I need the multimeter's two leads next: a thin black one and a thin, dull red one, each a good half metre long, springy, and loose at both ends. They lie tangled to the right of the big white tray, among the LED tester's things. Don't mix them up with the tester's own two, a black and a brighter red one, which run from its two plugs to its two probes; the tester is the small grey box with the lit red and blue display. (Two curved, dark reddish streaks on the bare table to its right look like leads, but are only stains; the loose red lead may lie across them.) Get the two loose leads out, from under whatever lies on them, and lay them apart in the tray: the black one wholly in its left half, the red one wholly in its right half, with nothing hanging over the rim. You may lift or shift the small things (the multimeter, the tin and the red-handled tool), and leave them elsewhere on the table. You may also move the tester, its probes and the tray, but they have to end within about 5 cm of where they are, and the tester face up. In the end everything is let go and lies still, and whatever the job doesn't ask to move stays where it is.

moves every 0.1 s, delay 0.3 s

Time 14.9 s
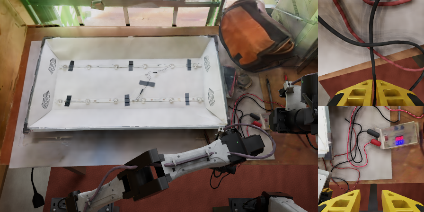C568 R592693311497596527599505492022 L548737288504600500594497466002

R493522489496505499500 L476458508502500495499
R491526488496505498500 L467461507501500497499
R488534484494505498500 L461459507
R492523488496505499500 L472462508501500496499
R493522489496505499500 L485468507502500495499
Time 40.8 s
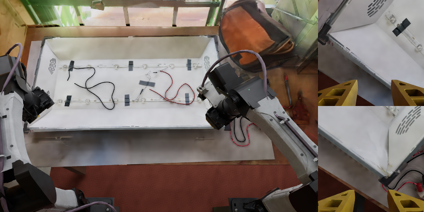C568 R550704321493599513580498560034 L407701324496598519576491564035

R503499483
R502500486
R502501489
R502502491
R502502491
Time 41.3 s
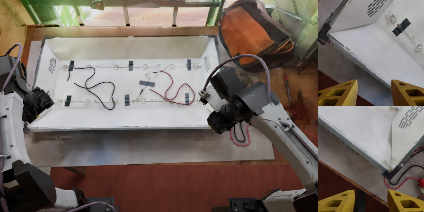C568 R550703317492599513580498560034 L407701324496598519576491564035

R502502491
R501501493
R500500496
R500501498
hold
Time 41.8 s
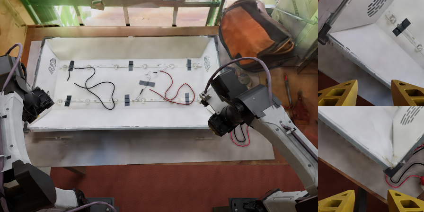C568 R551703315493599513580498560034 L407701324496598519576491564035

hold
hold
hold
hold
hold
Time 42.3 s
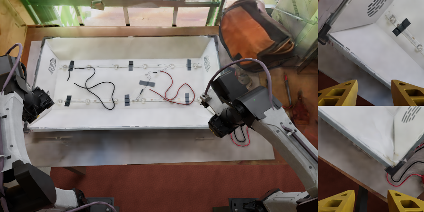C568 R551704314493599513580498559034 L407701324496598519576491564035

hold
hold
hold
hold
hold
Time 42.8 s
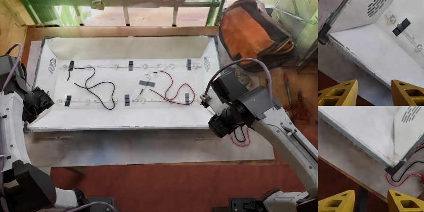C568 R551704314493599513580498559034 L407701324496598519576491564035

hold
hold
hold
hold
hold
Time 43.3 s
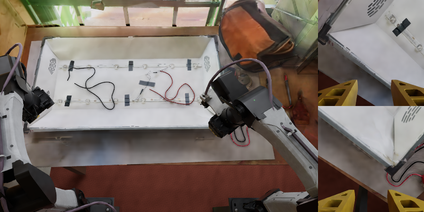C568 R551704314493599513580498559034 L407701324496598519576491564035

done
